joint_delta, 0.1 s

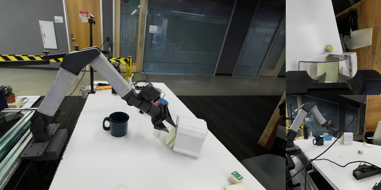R joints 3 121 73 15 4 -72, 558 -25 88, 83 -3 -56, 53 -28 80, 44. Camera 294 -530 484, 20 90 -40, 98 -18 9

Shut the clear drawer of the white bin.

R499499503499501498500
